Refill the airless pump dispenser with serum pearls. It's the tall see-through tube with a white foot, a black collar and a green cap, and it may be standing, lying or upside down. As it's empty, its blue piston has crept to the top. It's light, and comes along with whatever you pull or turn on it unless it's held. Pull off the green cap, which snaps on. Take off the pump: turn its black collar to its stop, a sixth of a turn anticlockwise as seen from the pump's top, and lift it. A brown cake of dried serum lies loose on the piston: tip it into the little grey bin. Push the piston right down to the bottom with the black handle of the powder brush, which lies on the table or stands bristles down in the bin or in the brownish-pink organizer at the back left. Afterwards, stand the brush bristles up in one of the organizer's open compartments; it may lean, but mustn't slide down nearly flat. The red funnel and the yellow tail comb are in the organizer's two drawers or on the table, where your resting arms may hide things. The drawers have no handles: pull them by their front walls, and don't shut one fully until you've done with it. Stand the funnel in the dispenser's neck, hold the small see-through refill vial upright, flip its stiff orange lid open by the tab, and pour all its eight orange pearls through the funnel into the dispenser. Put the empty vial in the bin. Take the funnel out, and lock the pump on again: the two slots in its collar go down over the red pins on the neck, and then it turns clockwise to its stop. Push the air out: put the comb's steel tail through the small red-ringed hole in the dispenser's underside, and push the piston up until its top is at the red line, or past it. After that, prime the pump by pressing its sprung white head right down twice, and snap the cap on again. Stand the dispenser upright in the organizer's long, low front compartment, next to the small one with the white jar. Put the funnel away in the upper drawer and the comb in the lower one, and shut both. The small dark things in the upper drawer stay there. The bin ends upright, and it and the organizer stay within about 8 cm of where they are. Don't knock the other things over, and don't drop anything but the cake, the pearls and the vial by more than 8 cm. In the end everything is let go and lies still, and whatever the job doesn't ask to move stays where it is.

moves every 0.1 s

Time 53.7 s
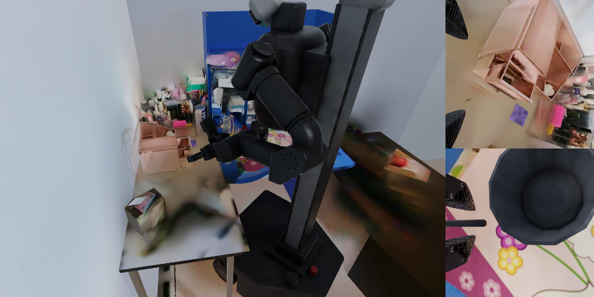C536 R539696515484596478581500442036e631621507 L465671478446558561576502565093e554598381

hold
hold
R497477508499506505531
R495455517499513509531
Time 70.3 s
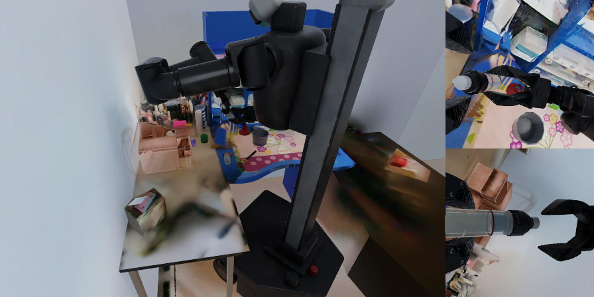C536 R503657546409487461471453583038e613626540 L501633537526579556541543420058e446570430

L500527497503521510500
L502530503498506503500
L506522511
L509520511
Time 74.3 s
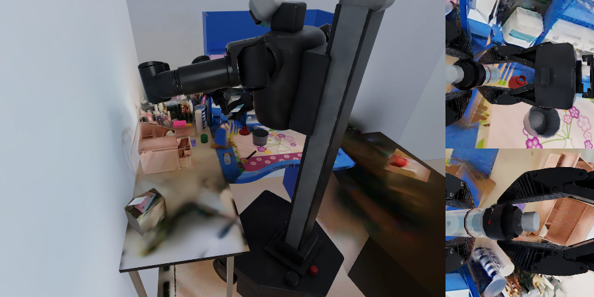C536 R502658546423564508471454584038e633621520 L502645540527580554529546416042e446572434

hold
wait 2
L501500500498493495490
L501500500495487491490
L500499501495485490490
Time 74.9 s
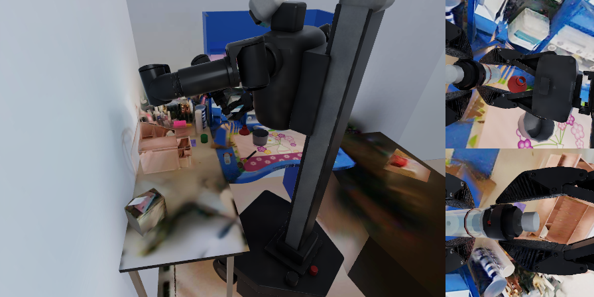C536 R502658546423564508470454583038e633620520 L502645540527580553543540419042e447574434

L500499501495484489490
L500499501495484489490
L500498501495484489490
L500499501494484489490
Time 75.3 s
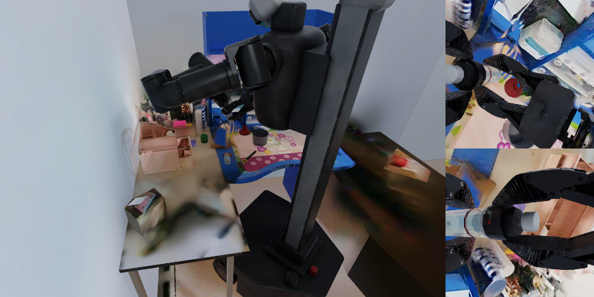C536 R502658546423564508470454583038e633620520 L502645540527580554566525429042e449581435

L500499501494484489490
L500499502495484489490e510525503
L500499501495484489490e512526503
L500499501495484489490
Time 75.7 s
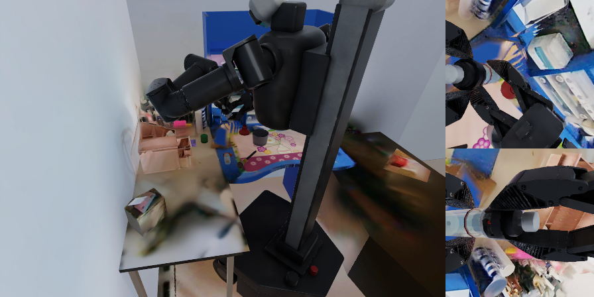C536 R502658546423564508470453583038e633620520 L502645540527580554583508446042e452589436

L500499501494484489490
L500499501495485490490
L500499501496486490490
L500500500496490492490e499498499
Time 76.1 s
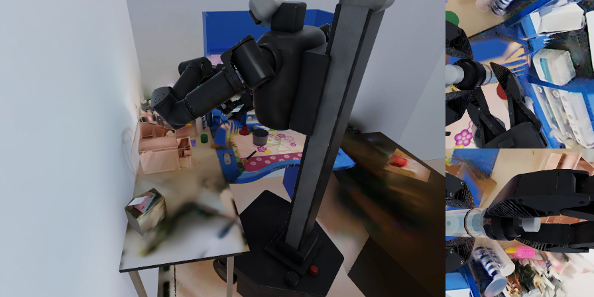C536 R503658547424564509471453583038e633620520 L502645540527580554593493464042e456596437

L500500500497493495490e495492499
R500500498 L499501499498495497490
R500500498 L500501499498495496490
R500500498 L500501499498494496490
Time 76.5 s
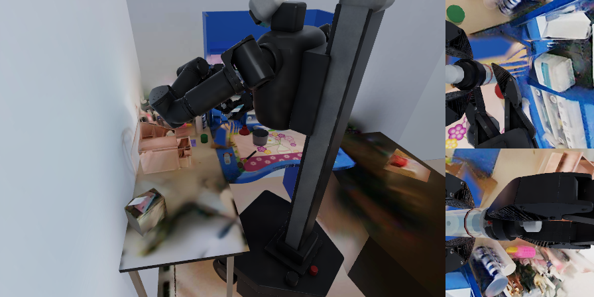C536 R503658547424564509471453583038e634620520 L502645540527580554595487472042e455594437

R500500498 L500500500500500500490
L500500500500500500490
R499499498
R499500498
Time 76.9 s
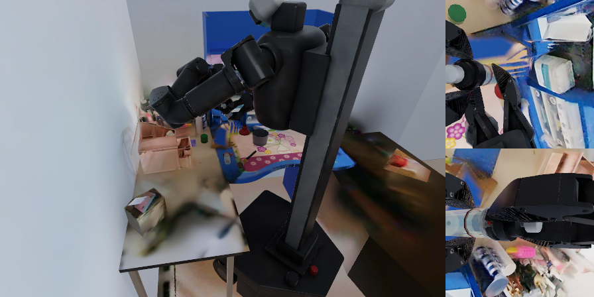C536 R503658547424564509471453583038e634620520 L502645540527580554595486473042e455595436

hold
hold
L498495497
L496490493
L495485491
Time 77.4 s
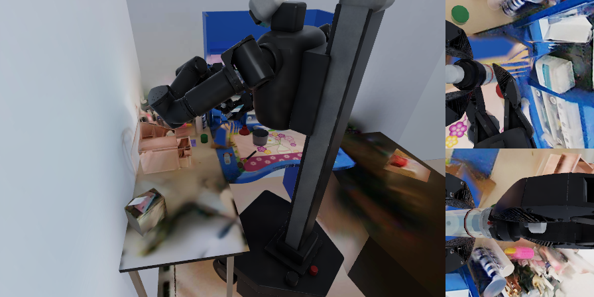C536 R502658546423564508470453583038e634620520 L502643538527580554595485473042e454593435

L494482490
L485495488497500503490
L475508487493499505490e491481500
R519504505508494505490 L468530490488499506490e493484511
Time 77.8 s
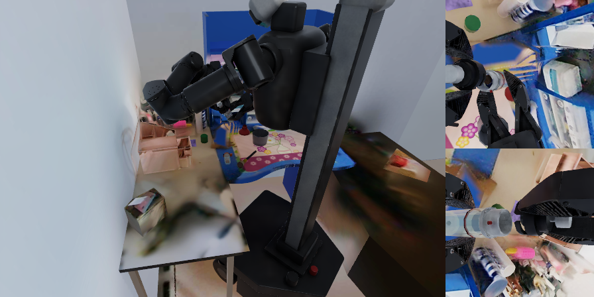C536 R503657546421561509470450582038e636618521 L495643533524584548596487475042e452589435

R538508508516489509490 L463547492484499508490
R556521511519489507490 L464555492482499508490
R554521509520488507490e547441533 L466554494483499508490
R554522510520489506490e533448533 L466553493483499508490e502493533
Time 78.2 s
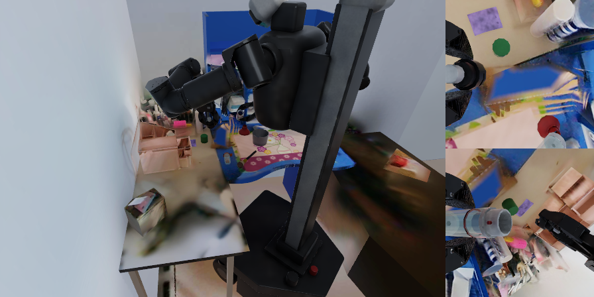C536 R520660551411545510469425558038e656598531 L481664530514595527597492479042e453588446

R553520508521490507490 L467553492483499508490e504490536
R551520508521491507490 L462553492483500509490
R550520507520492506490 L464553491483500508490
R540515507517495505490 L475544493487499506490
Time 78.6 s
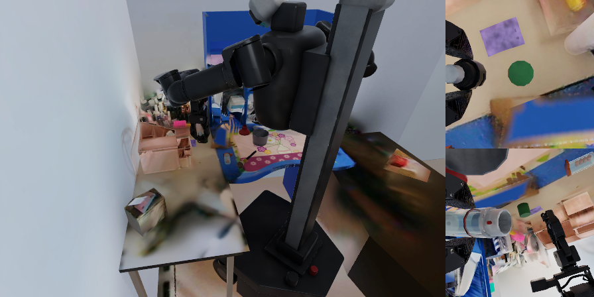C536 R538666555405529511475407528038e662587537 L467685528503600505598498480042e456586461

R532513504513496504490 L485535495492499504490
R517507501506498502490e501496506 L492525498497500502490e506497514
R507505500e500497506 L497520498e503496508
R501500497 L495510497
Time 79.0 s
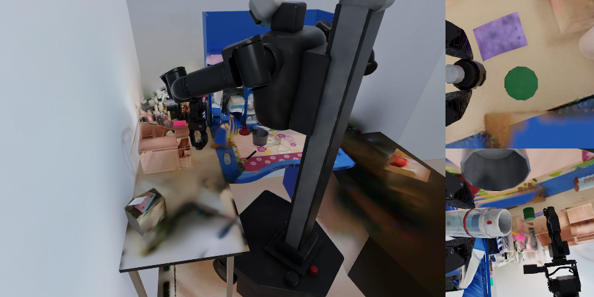C536 R544668557404526511476405519038e662585539 L465695527501600501598499481042e459586467

R501500498 L497503497
L498499500
L498499500
L498499500
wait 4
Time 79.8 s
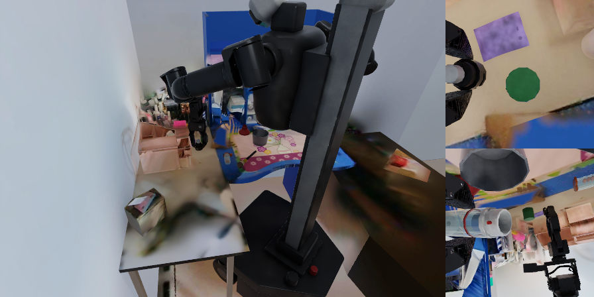C536 R544668556404526511476405520038e662585539 L464696527501600501598499481042e459586467

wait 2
L500501499499500500519
L500500499500500500519
L500500500500500500517
L500500501500500500508
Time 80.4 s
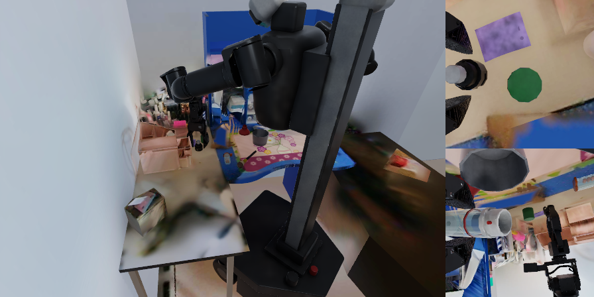C536 R545668556404526511476405520038e662585539 L464696527501600500598499481058e459586467

hold
hold
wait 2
R499498498511497501490 L500473500
R497496497523494501490 L500447499
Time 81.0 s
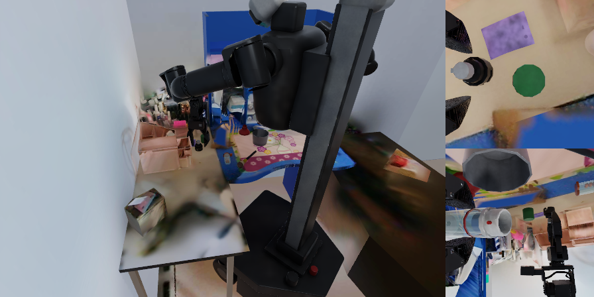C536 R545668556404524510476403508038e662586538 L465689525501600498598499481059e457585464

R496495496527494501490 L519456492508505497481
R494493498527494502490 L541480479514509493481
R495493498527495502490 L556498462514511490485e482504432
R496494499527496502490 L557500462515512491493e489504433
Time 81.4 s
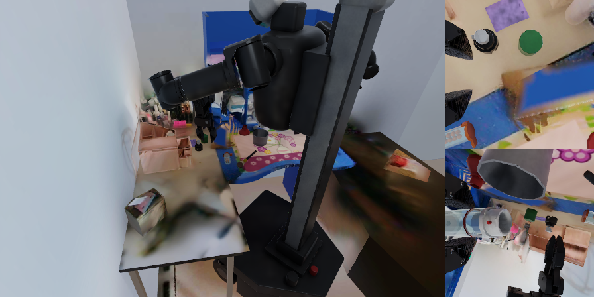C536 R543666554402518510479408467038e662588533 L480681518510598517595496468042e451583445

R496495497527496501490 L558502459515513492500
R495495498527496501490e496510491 L561503458515512491500
R495495499527497502490e495511491 L561503457515511491500
R496495498527497501490 L561503456515511492500
